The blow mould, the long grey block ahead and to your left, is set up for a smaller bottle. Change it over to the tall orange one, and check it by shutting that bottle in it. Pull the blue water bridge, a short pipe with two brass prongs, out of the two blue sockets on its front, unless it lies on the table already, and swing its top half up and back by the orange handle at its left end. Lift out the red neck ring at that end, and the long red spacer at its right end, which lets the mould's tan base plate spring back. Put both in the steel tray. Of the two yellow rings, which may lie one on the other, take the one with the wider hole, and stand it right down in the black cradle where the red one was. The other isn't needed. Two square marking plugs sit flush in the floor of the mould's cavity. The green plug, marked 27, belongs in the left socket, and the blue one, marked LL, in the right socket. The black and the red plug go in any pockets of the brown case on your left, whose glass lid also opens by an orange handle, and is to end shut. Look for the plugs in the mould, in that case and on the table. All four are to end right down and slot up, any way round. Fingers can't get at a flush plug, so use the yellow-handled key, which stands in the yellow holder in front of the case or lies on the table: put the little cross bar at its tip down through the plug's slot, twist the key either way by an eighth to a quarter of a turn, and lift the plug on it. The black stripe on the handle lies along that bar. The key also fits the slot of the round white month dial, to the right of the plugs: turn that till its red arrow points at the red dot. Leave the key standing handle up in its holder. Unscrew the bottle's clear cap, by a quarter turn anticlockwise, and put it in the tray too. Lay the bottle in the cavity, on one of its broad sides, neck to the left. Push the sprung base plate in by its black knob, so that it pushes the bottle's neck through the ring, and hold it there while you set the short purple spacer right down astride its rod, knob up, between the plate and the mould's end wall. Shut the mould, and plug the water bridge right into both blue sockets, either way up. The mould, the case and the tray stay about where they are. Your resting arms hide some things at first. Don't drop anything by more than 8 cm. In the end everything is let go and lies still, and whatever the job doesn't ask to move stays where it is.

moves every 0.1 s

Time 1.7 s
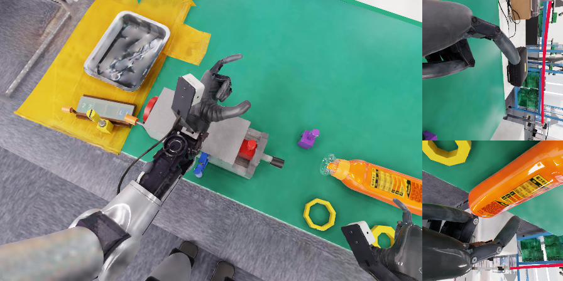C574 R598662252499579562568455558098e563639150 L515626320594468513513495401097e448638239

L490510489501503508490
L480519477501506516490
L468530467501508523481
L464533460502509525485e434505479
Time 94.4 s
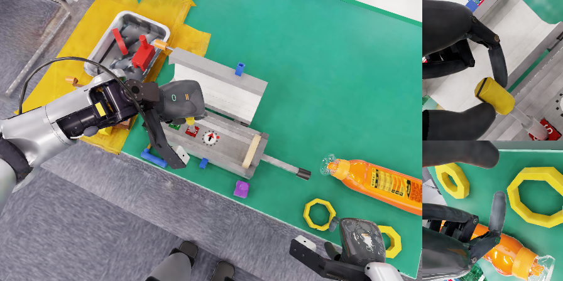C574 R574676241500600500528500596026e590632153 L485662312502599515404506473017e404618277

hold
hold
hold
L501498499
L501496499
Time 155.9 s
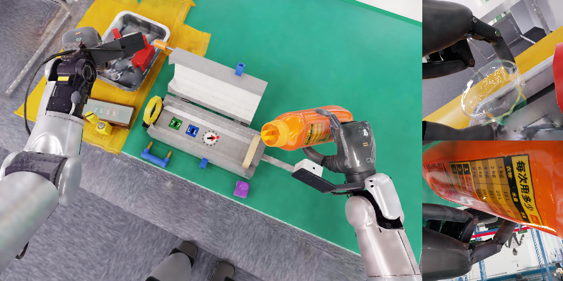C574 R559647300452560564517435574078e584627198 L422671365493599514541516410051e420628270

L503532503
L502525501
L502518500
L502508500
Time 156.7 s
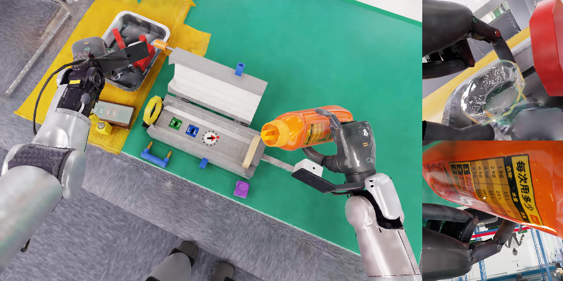C574 R559647300452560564517435574078e584627198 L423681365494599514541515410051e423627272

hold
hold
R499495493493495504490 L501500500500500500524
R498490487487491507490 L501500499500500500524
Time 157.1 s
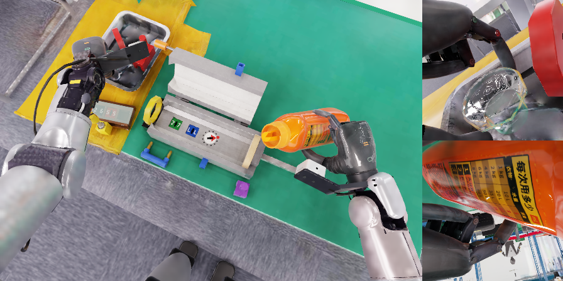C574 R558646299448561560517439577078e585627197 L423681365494599514541515410059e423627272

R500486485486490507490 L501500499500500500511
R500486485485489508490
R500485484485489508490 L499484497
R500484484485489508490 L499468495
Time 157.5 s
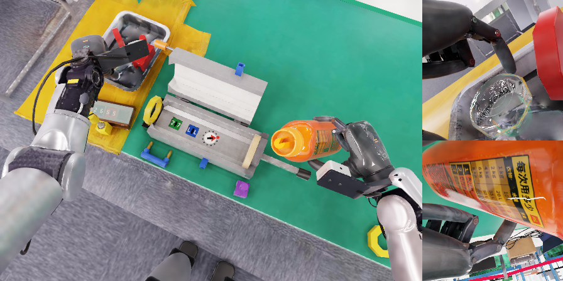C574 R557640292431565532508463593078e593624196 L423676365494599513541515410067e422628270

R499485484485489508490 L503459491503503501500
R498485485484489508490 L507459485504506501500
R497486486484490509490 L519464473510516501506
R497485487485490510490 L530468464516524502506
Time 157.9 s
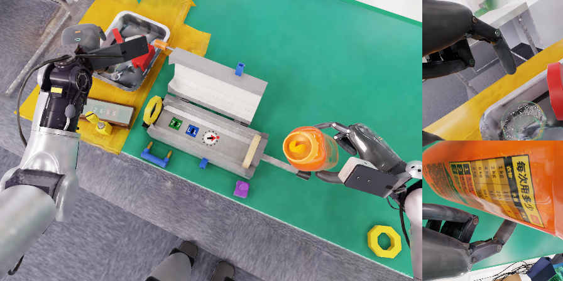C574 R556634285419559504496487599078e596621198 L430658358496596527525527407070e416633260

R495487487484491510490 L534477456517528503508
R493488488484492510490 L534479455518530503506
R490489488484492512490 L534479455518530504508
R490489489484492512490 L535478456518530505506
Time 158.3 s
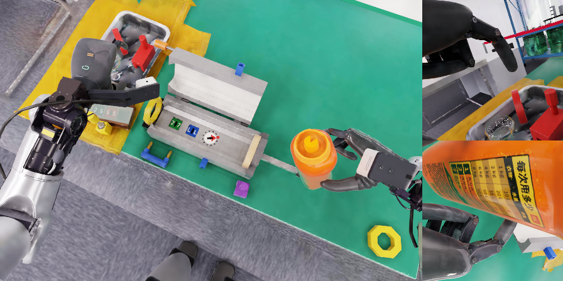C574 R553630279412543481484510598078e596619201 L446647340510585552484553416077e404635244

R488490491484494512490 L535478457518530504507
R485490492483495513490 L535477457518530504506
R482492491483495514490 L536477457518530504508
R482494492484496514490 L536476458518530503507
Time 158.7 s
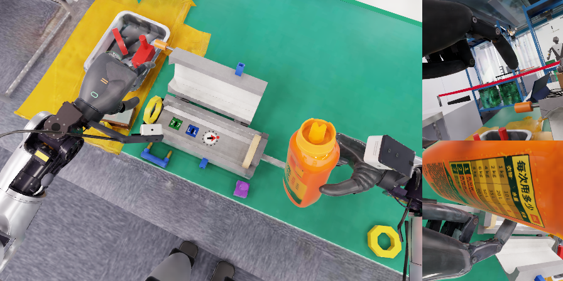C574 R549626275408523467474528592078e592620203 L461638325530571563454569444084e394632238

R480495493483497514490 L536476459518530503507e478484511
R479496494483498514490e498503498 L537475460519530503505e482485519
R477499495484499514490e501502496 L537474460520531504506
R480501496484499512490 L538472461520531503505
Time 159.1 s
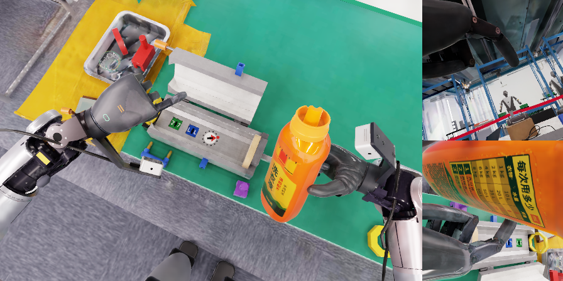C574 R539623273407491464463545582078e590622202 L479626305559554560434575497090e389626246

R479500496484500512490 L538471462520530503500
R477499497485500512490 L538470462520530502500e505485544
R485501497492500507490e504500498 L538469462520530501500e511483549
R494501498498500502490e511493501 L537469463521530503500
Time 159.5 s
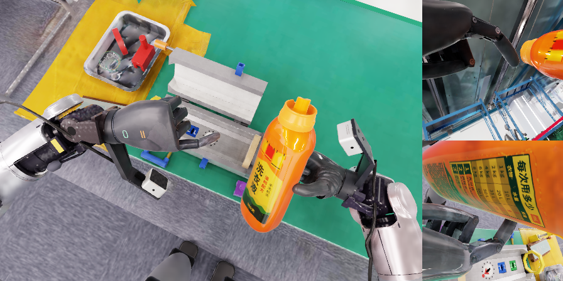C574 R533623272409473467458552574078e589624200 L495616288580543542441567545091e393622262

L540471466520528502500
L543472468518527500500
L541486484511517499500e538482542
Re509493503 L537498499507508500500e534488528
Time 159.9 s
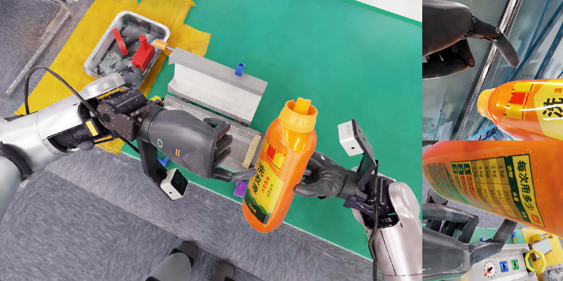C574 R533623272409473467458553574078e591622201 L511609278590538523458554573091e407618278

Re509493503 L522501502503503500500
L507498501
hold
hold
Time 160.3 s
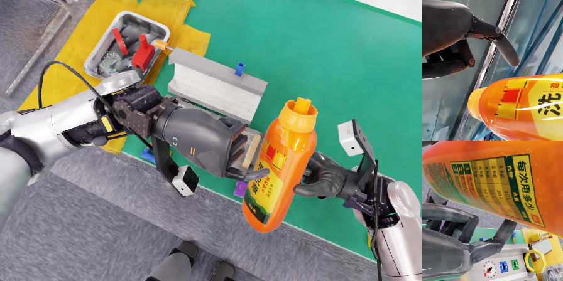C574 R533623272409474467458553574078e593621201 L515609279590537522460553575091e412617280

hold
L511499496502497501500
L521499491504494501500
L525498491503497500500
L523502496502499500500e517490513
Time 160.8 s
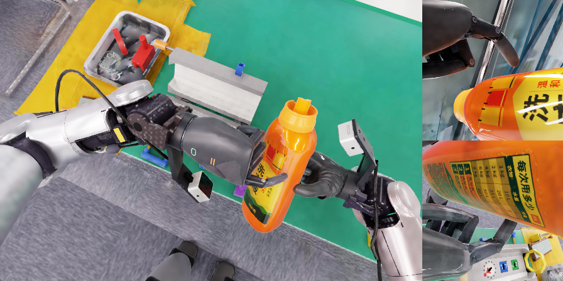C574 R533623272409474467458553574078e593621201 L523610277588538528455550574091e418618281

L522505503e514485516
L519506507
L512502504501500500480
L505500501500500499480
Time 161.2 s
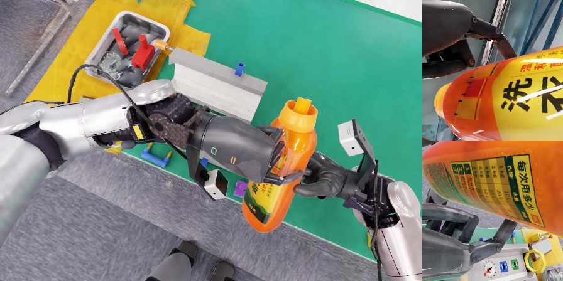C574 R533623272409474467458553574078e593621201 L529612278588537529455548575080e422615285

L501500500500500499485e497485511
L501500502500499500494e495480514
L500500502
hold
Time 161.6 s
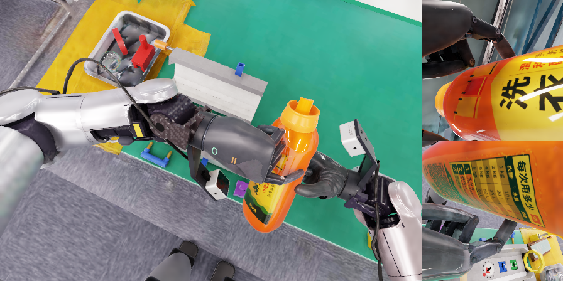C574 R533623272409473467458552574077e593621201 L529612278588537529455549575072e421611288

R498501500
R498501500
R498501500
R498501500
R498501500
R498501500
R499502500500499500522 L500501501500500501494
R499502500500499500522 L500501500500500501494
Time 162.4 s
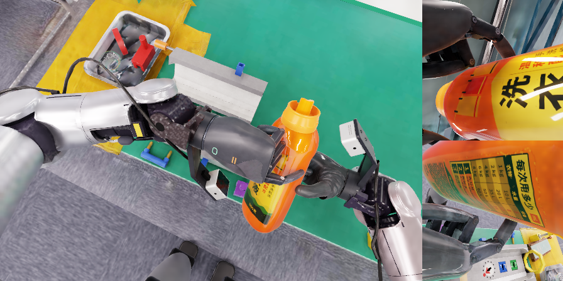C574 R533623272410473467457552574085e593621201 L529612278588537529454549575070e421610288

R499501500500500500513 L500500501500500500495
Le498487509
R514505505e506491507 L488495497e486483509
R528510511e506486513 L476489495
